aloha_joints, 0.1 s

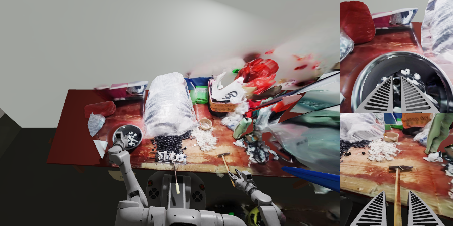R joints -144 -38 45 -136 46 -40 16, 392 -390 80, 74 20 -64, 26 -97 0, 50. L joints 73 -4 -26 -116 50 66 -56, 613 444 96, 77 9 -63, 12 -99 0, 14. Camera -95 59 1326, 62 2 -78, 7 -100 2
[1.273, -0.069, -0.453, -2.031, 0.864, 1.151, -0.973, 0.12, -2.515, -0.661, 0.793, -2.376, 0.803, -0.697, 0.280, 0.42]

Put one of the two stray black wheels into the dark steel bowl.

[1.230, -0.106, -0.512, -1.916, 0.842, 1.049, -0.914, 0.07, -2.515, -0.661, 0.793, -2.376, 0.803, -0.697, 0.280, 0.43]
